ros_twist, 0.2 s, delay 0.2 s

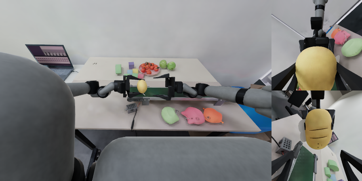R 430 -46 165, -1 100 0, 64 1 77, 88. L 406 25 190, -1 -100 -2, -63 2 -78, 60. Base. Camera 64 59 515, 70 0 -72, 0 -100 0

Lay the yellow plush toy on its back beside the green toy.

right_twist: {linear: {x: 0.004, y: 0.079, z: 0.000}, angular: {x: 0.06, y: -0.07, z: -0.17}}
right_gripper: {position: 0.090}
left_twist: {linear: {x: 0.000, y: 0.000, z: -0.002}, angular: {x: 0.00, y: 0.01, z: 0.01}}
left_gripper: {position: 0.054}
cmd_vel: {linear: {x: 0.000, y: 0.000}, angular: {z: 0.00}}
